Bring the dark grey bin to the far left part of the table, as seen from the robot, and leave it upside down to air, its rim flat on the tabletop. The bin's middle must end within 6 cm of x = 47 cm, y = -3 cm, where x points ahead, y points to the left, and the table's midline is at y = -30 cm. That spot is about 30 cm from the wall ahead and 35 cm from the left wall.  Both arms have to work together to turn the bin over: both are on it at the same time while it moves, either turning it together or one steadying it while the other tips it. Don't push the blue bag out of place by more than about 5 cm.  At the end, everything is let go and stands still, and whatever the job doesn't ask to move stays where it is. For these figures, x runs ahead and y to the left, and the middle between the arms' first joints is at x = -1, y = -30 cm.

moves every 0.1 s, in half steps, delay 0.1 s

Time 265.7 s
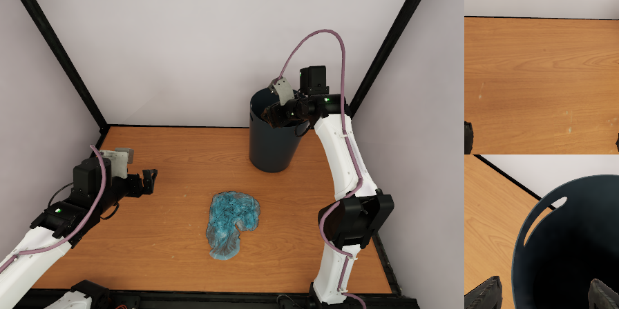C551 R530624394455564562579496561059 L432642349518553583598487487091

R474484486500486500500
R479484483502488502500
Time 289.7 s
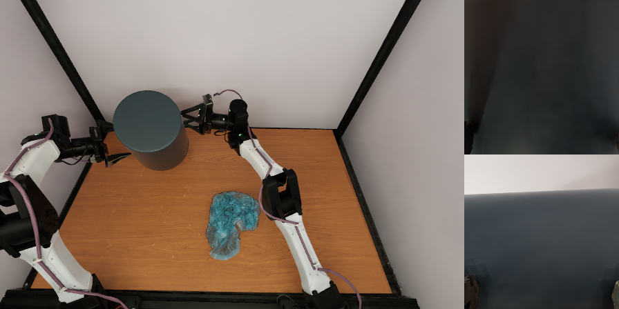C551 R457635398400491503492592538090 L412645379586527544467463587091

R412610471437492480500 L452536485453494455500
R417610469441492479500 L452536487453494453500
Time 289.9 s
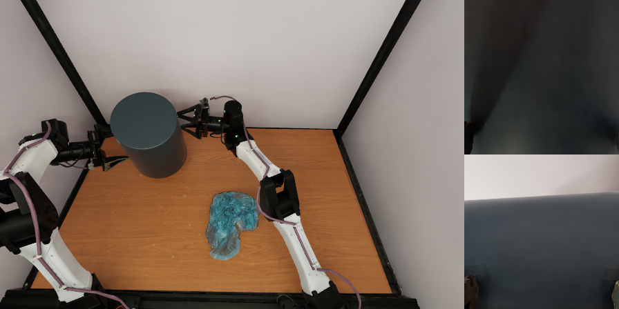C551 R453640399400495507496597524090 L409648378586528542464476590091

R423616467451492481500 L454542488463492455500
R432616467460492485500 L457540489471492457500
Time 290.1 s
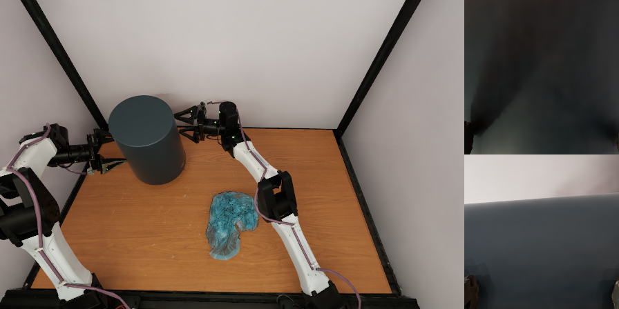C551 R450644399400500509501599511090 L407653377587529539463489592091

R441610469470492487500 L463532492480490461500
R451608471481490492500 L468522497491490465500
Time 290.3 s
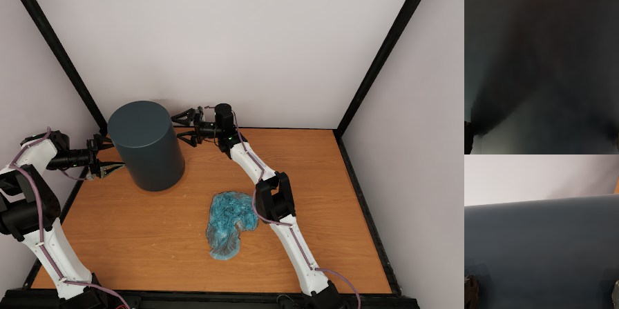C551 R448647398401503510503600504090 L405658376588529537462496593091

R457608474487490495500 L473512502497490469500
R460610475491490496500 L474508505503490470500
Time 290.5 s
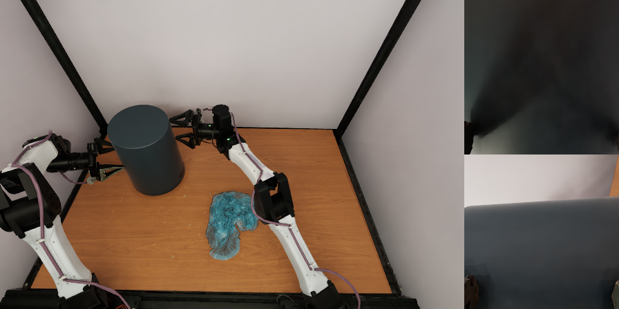C551 R447648398401504511504600502090 L404660375589528537462498593091

R462612475493490496500 L474510505502490472500
R464610476493490496500 L474508505502490472500
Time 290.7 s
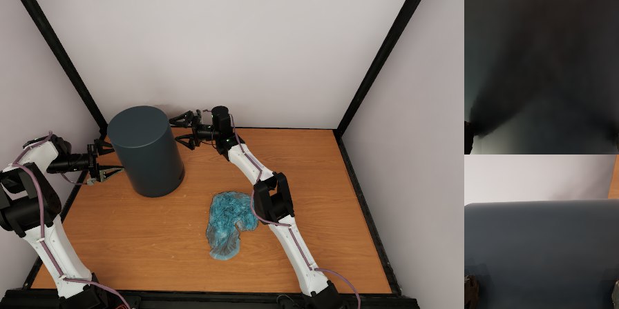C551 R447649398401503511503600502090 L403662375589528537462498593091

R466610476493490494500 L476504505502490472500
R466616476491490494500 L476508505500490471500
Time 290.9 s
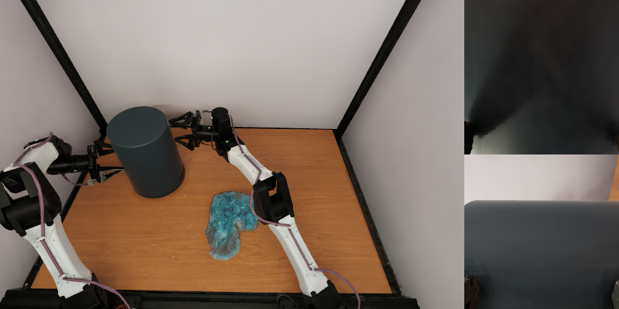C551 R446649398401502511502600504090 L403662375589527536463497593091

R466620476490492492500 L476514505498488473500
R466622476488492491500 L476516505496488472500
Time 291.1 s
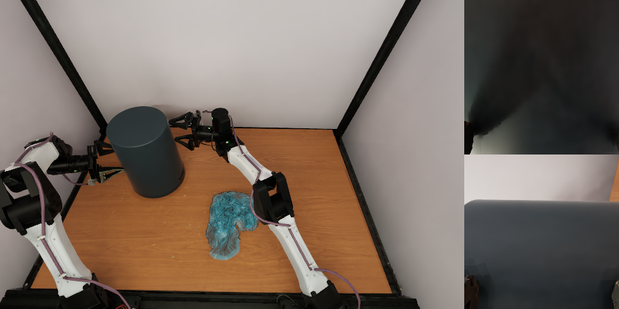C551 R446650398401501512502600505090 L403662375590525536463496593091

R466620476488492491500 L477514503493488474500
R469614475488490491500 L477514503493488476500
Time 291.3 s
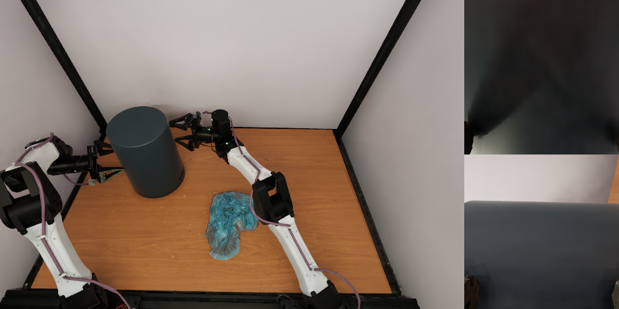C551 R446651398401501513502600505090 L403663375590524537463496593091

R469610475488488491500 L477514503493488476500
R467610474486488491500 L477514503493488478500
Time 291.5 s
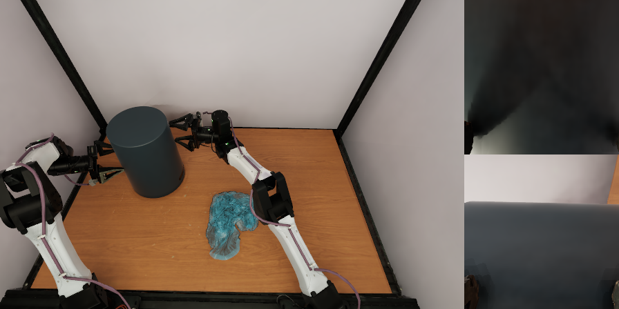C551 R446651398401501513502600505090 L403663375590523537463495593091

R467608472486488491500 L477514503493488478500
R467608472486488491500 L479512504492488480500
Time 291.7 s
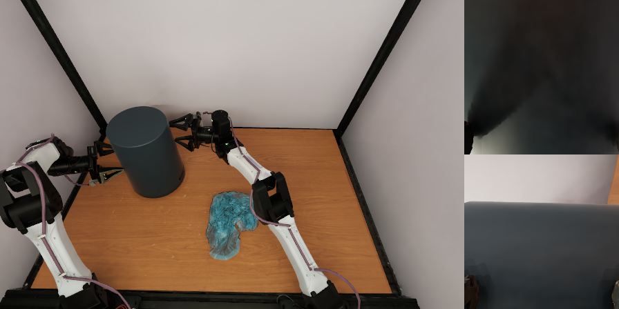C551 R446651399401501513502600505090 L403663375590522537463498593091

R471606473486488491500 L480508506497490485500
R475600474486488491500 L485502505500492490500
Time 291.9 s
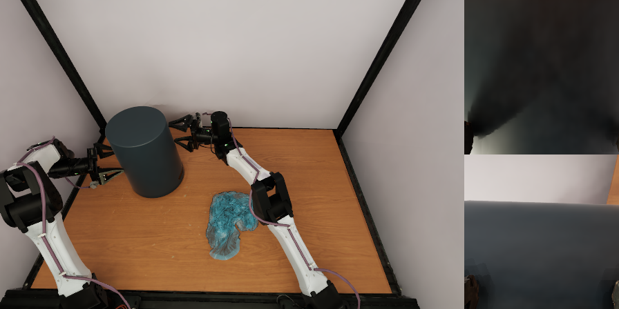C551 R445654398401501513502600505090 L402665375590519538461502592091

R479588475486488491500 L489498506502494492500
R481576475485488493500 L493498505504496493500
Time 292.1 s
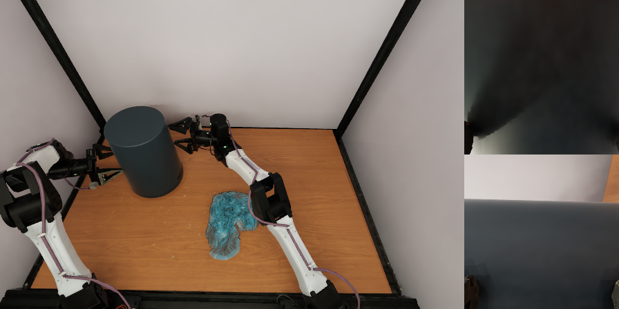C551 R445658398401502513503600504090 L401665375590519539460503592091

R485556476487490493500 L497498505503496495500
R486530479491490496500 L501498504
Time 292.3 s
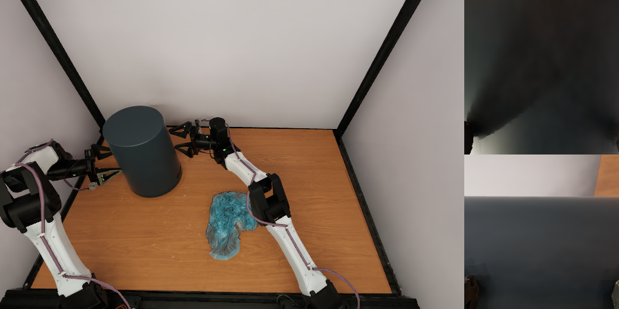C551 R444664398401504512505600501090 L400665375590517541458504591091

R488508479494492499500 L505498503
R488500481496492499500 L507496504
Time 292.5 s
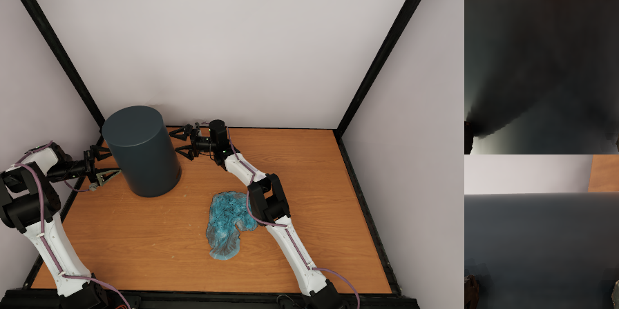C551 R444665398401505512505600501090 L399665375590515542457505590091

R488500481496492499500 L507496504503504503500
R488500481496492499500 L508496502503504505500
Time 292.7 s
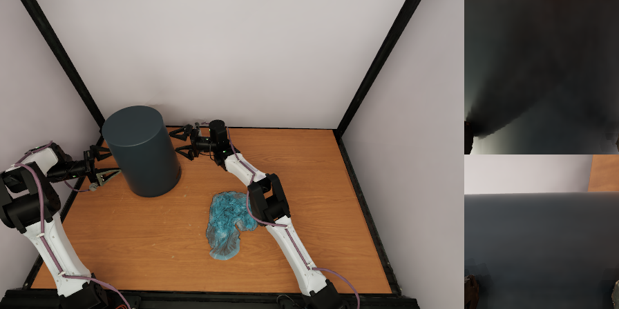C551 R444665398401505512505600501090 L399665375590515542457505590091

R488500481496492499500 L508496502503504505500
R488500481496492499500 L507496504505504505500
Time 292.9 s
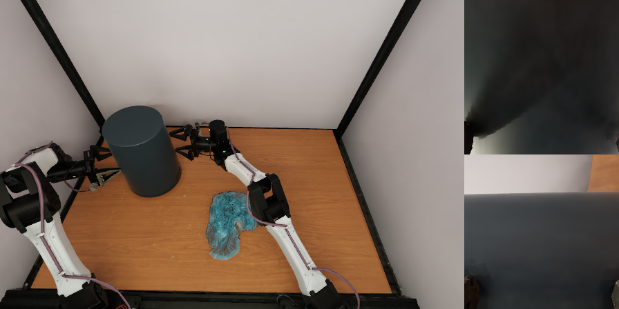C551 R444665398401505512505600501090 L399665375590515542457505590091

R488500481496492499500 L507496504505504505500
R488500481496492499500 L507496504505504505500
R488500481496492499500 L507496504503504505500
